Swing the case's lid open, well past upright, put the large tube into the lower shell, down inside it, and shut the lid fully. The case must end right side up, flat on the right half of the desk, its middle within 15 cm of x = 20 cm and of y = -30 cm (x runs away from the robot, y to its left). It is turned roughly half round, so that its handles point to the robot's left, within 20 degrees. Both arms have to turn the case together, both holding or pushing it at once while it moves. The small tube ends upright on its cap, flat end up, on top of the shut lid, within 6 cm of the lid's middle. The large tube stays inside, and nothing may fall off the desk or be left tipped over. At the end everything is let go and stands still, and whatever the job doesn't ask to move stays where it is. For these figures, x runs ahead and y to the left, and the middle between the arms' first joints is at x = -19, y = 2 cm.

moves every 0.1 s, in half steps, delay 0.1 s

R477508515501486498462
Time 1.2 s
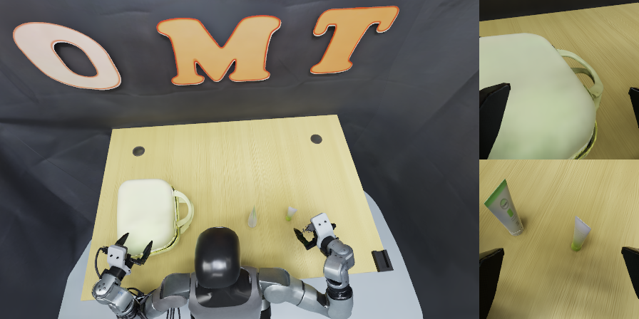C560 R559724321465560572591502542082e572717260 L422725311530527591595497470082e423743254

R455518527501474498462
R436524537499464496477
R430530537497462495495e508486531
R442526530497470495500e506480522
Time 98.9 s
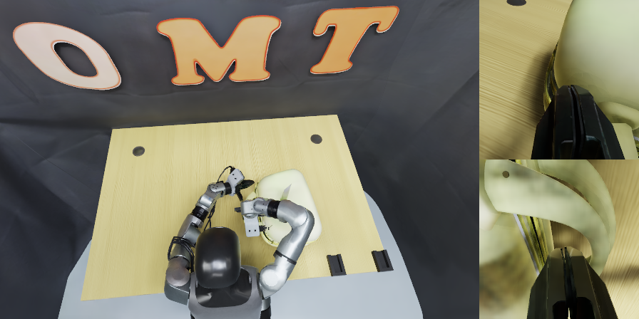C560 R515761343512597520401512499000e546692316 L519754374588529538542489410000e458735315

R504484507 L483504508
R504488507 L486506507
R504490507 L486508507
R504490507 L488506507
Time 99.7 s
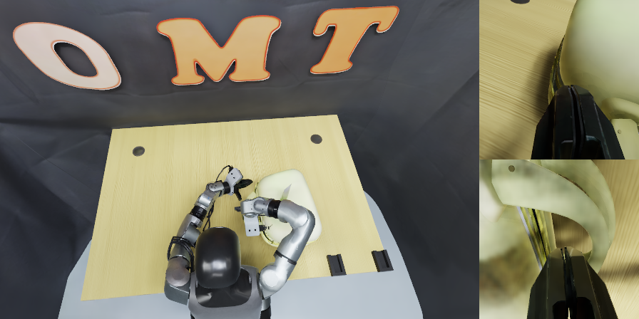C560 R515759343512597520401513499000e547691315 L518754375587530538543488411000e457735315

R501496504
hold
hold
hold
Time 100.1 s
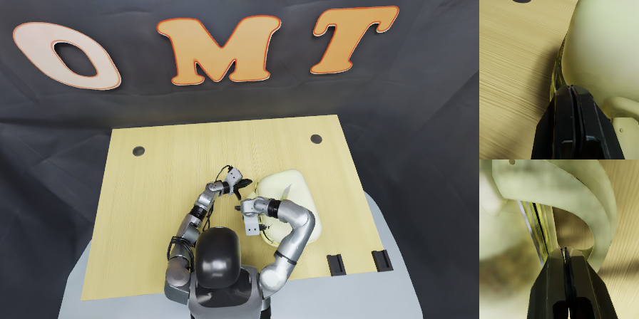C560 R515759344512597521401513500000e547691315 L517754375587531539544488411000e457735315

hold
R492486500500496492540 L493488504502502499540
R484474500500492484540 L484476506502502499540
R474462497498488475540 L477464510504502499540
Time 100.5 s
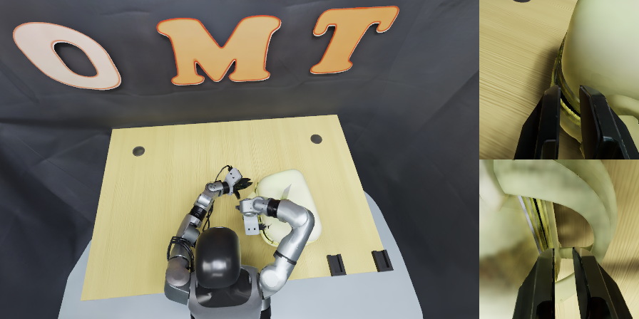C560 R515757344515596522401516499021e545690315 L516754375587531539544488411022e456735316

R472456495497488472540 L474454512504502499540
R483472495496494482537 L486466507502504499538
R495488497498498493522 L495482503501502498522
R502500499499500498507 L500492500501502498508
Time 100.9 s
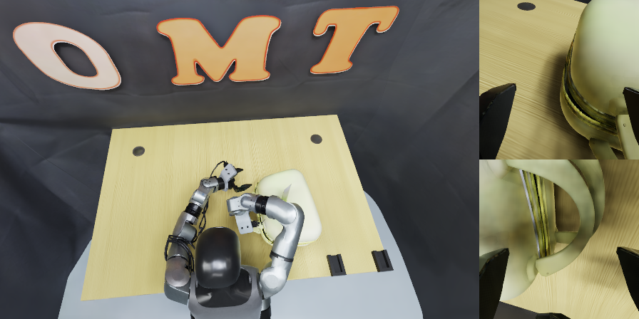C560 R510751344526594523404528493077e538687317 L512749377587530538543490410077e454732317

L500494500
L502494501
L499494502
L499496502
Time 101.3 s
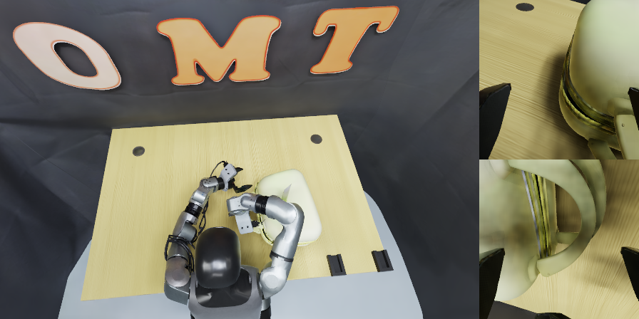C560 R510751344526594523404529493081e538687317 L512749376588530538542490410081e454732317

L502494501
hold
hold
hold
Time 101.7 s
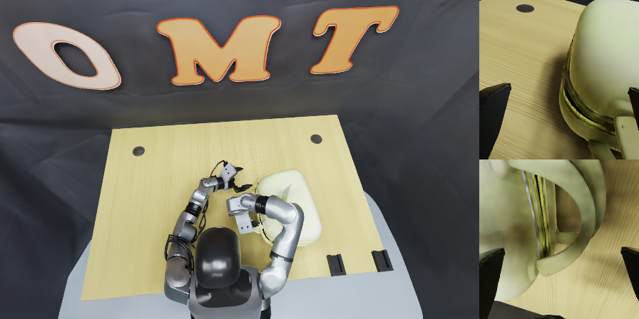C560 R510751344526594523405529493081e538687317 L512748377588529538542490410081e454732317

hold
hold
hold
hold
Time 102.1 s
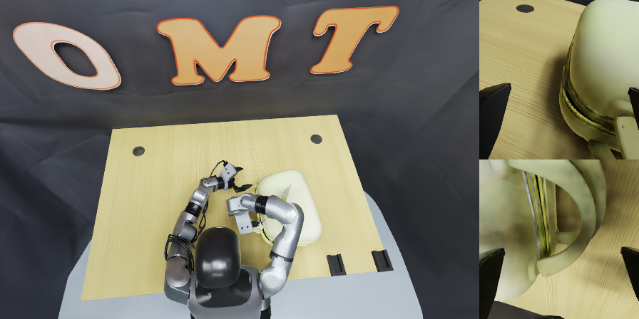C560 R510751344527594523405529493081e538687317 L512748377588529538542490410081e454732317

hold
hold
hold
hold
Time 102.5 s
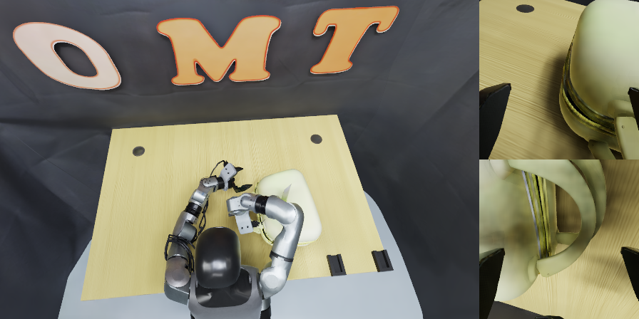C560 R510751344527594523405529493081e538687317 L512748377588529538542490410081e454732317

hold
hold
hold
hold
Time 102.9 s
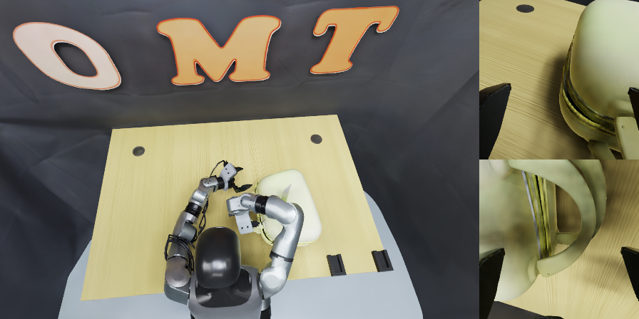C560 R511751344527594523405529493081e538687317 L512748377588529538542490410081e454732317

done
